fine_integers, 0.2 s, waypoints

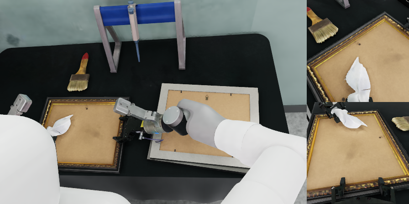R 395 66 28, 12 85 -51, 99 -14 1, 69. L 358 323 36, 47 -34 -81, -59 -81 -1, 40. Camera 11 -208 875, 50 17 -85, 9 -99 -14
39538,6565,2757,-17196,-14987,-9839,6921,35791,32307,3566,26865,-8835,8647,3996

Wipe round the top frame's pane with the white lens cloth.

39324,6183,2096,-17352,-15030,-9694,6892,32389,32331,3272,26882,-8860,8424,3311
